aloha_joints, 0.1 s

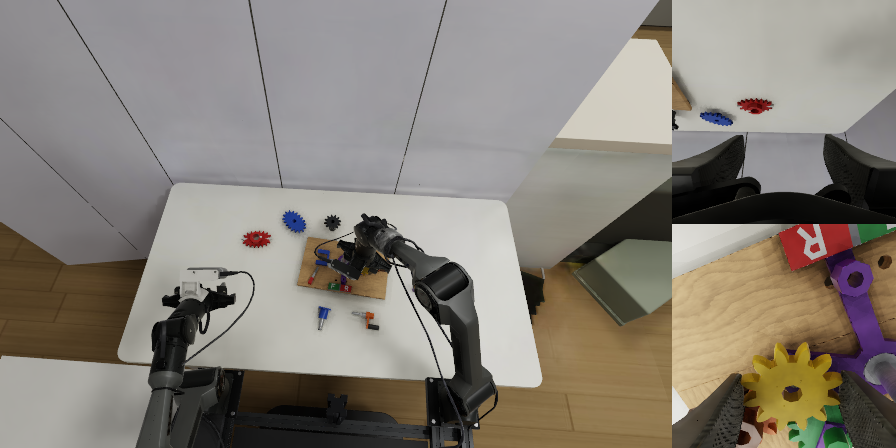R joints 37 124 -88 -2 58 -118, 345 -70 55, -1 1 -100, 46 89 1, 53. L joints 11 43 -24 -5 33 9, 220 325 185, 68 5 -73, -6 100 1, 69. Camera -95 6 1091, 49 0 -87, 3 -100 1
[0.185, 0.743, -0.416, -0.091, 0.580, 0.152, 0.69, 0.654, 2.161, -1.538, -0.042, 1.012, -2.058, 0.53]

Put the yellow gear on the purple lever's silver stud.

[0.185, 0.743, -0.416, -0.091, 0.580, 0.152, 0.69, 0.652, 2.166, -1.535, -0.033, 1.006, -2.058, 0.12]
